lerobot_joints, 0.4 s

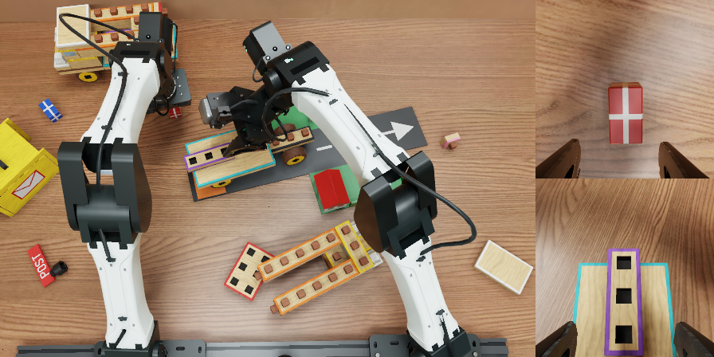R joints 31 140 131 -70 -44 -72, 383 109 143, -21 67 -71, 96 30 0, 61. L joints -3 134 112 -54 -4 -15, 509 235 62, 25 5 -97, 22 -98 0, 49. Camera 31 40 899, 34 -1 -94, -2 -100 0
{"right_j1.pos": 30.9, "right_j2.pos": 139.5, "right_j3.pos": 130.8, "right_j4.pos": -69.6, "right_j5.pos": -43.7, "right_j6.pos": -71.8, "right_grip.pos": 65, "left_j1.pos": -2.5, "left_j2.pos": 133.5, "left_j3.pos": 111.8, "left_j4.pos": -54.5, "left_j5.pos": -3.9, "left_j6.pos": -14.9, "left_grip.pos": 53}

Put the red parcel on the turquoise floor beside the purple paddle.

{"right_j1.pos": 30.9, "right_j2.pos": 139.2, "right_j3.pos": 130.8, "right_j4.pos": -69.6, "right_j5.pos": -43.7, "right_j6.pos": -71.8, "right_grip.pos": 66, "left_j1.pos": -2.8, "left_j2.pos": 134.0, "left_j3.pos": 110.8, "left_j4.pos": -52.9, "left_j5.pos": -4.1, "left_j6.pos": -15.9, "left_grip.pos": 52}
